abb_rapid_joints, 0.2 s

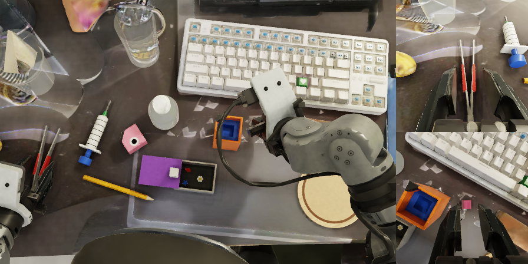R joints -44 -37 27 -9 89 74 -42, 291 -82 57, 40 25 -88, 51 -86 0, 22. L joints 41 44 7 -12 -38 -6 -7, 174 277 18, 85 -7 -52, -9 -100 0, 35. Camera 100 0 729, 23 3 -97, 14 -99 0
T_ROB_R: MoveAbsJ [-44.0,-37.1,27.4,-8.8,89.2,74.2,-42.3], vmax, fine, tool0;
T_ROB_R: g_MoveTo 22.2;
T_ROB_L: MoveAbsJ [40.7,44.0,6.8,-11.8,-38.3,-6.1,-6.9], vmax, fine, tool0;
T_ROB_L: g_MoveTo 34.6;

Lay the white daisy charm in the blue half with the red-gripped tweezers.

T_ROB_R: MoveAbsJ [-44.5,-38.6,29.5,-8.9,89.7,72.1,-41.3], vmax, fine, tool0;
T_ROB_L: MoveAbsJ [40.4,44.1,6.6,-11.6,-38.0,-5.9,-6.8], vmax, fine, tool0;
T_ROB_L: g_MoveTo 35.7;
